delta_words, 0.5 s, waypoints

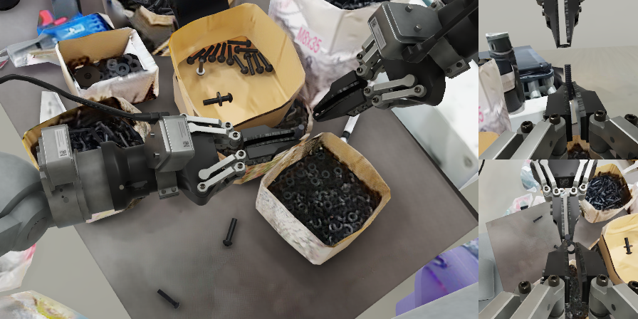R 142 569 318, -63 76 -15, -24 -1 97, 10. L 115 614 309, 96 -1 26, 26 0 -96, 5. Camera 860, 9 90 42, 99 -10 0

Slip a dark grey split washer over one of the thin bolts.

R left 4 down 4 tipaway 0 close 10 L left 2 down 2 away 2 tipaway 1 cw 2 tipright 3 close 5
